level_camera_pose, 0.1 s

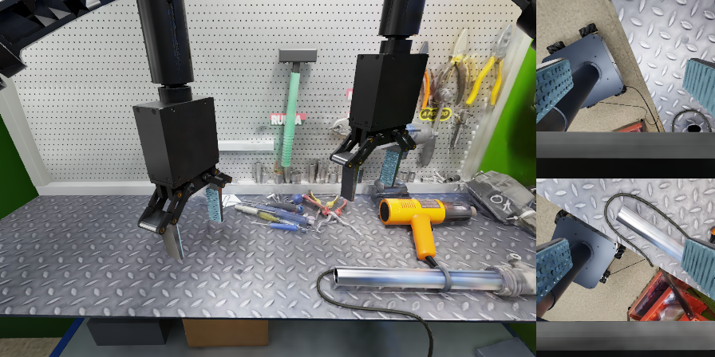R 164 207 370, 0 100 0, 86 0 51, 84. L -109 255 314, 0 100 0, 42 0 91, 84. Base. Head 0 26. Camera 451, 0 44 90, 100 1 0
R541552342500600500586500551084 L473564328500600500542500591084 B500500500 E500500

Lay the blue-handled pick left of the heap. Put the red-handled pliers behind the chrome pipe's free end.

R541552342500600499586500551084 B510500500
